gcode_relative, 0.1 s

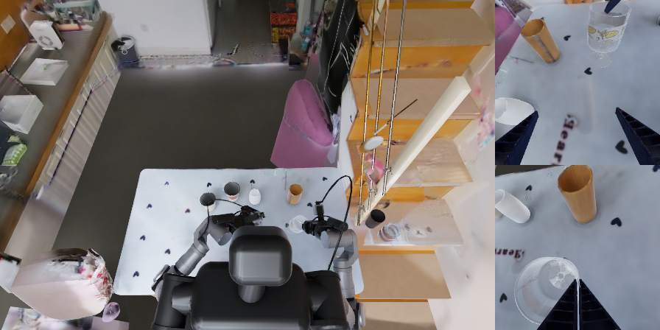R 378 -267 143, 60 26 -76, 13 -96 -23, 4. L 379 -45 154, 37 -69 -62, -93 -31 -21, 103. Camera -125 -9 1427, 54 2 -84, 0 -100 -2

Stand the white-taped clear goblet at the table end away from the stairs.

T1 G91 G1 X4.3 Y23.9 Z2.5 A0.5 B-0.8 C3.1 S0.0
T2 G91 G1 X-0.1 Y-0.7 Z-0.6 A-0.1 B0.2 C-0.3 S103.4
